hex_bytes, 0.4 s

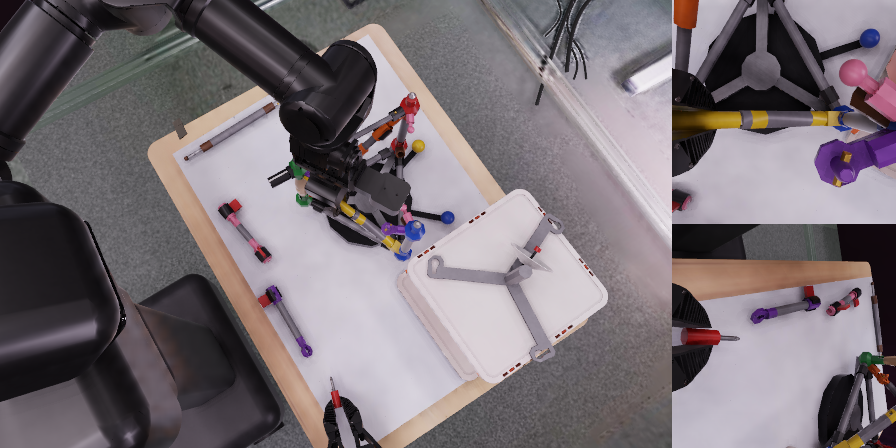R 4 1048 -71, -25 58 77, 95 0 31, 14. L 2 948 283, 6 100 -4, -49 -1 -87, 15. Camera 1102, 0 97 25, 100 0 0

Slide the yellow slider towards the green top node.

800800800800800800FFF7BB7F876E7FA77D81BDEC
